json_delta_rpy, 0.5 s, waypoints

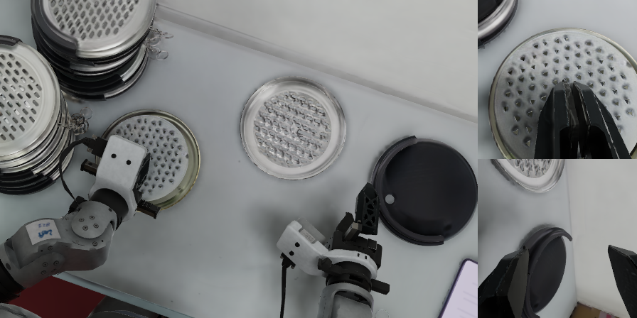R 300 -117 92, 83 18 -53, 54 -4 84, 62. L 244 168 34, 75 3 -66, 5 -100 0, 4. Camera 147 -23 991, 16 8 -98, 43 -90 0

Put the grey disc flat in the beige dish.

{"right": {"position": {"x": 0.4, "y": -0.5, "z": 0.4}, "rotation": {"roll": 0.0, "pitch": 0.0, "yaw": -0.1}, "grip": 0.76}, "left": {"position": {"x": 3.1, "y": 0.2, "z": -14.2}, "rotation": {"roll": -0.1, "pitch": 0.2, "yaw": -0.1}, "grip": 0.00}}
